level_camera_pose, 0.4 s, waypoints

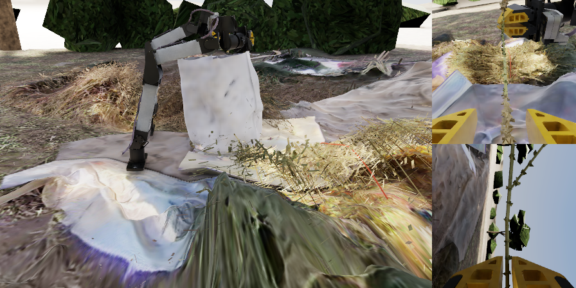R 144 107 1834, 57 -4 82, -15 -99 5, 5. L 32 123 2040, 49 15 -86, -87 13 -48, 38. Camera 628, 0 29 96, 100 -1 0
R536527709557496582485401505005 L508531760549515414413513452038

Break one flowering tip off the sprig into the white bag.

R536527708557496582485401505000 L508531760549515414413513453000
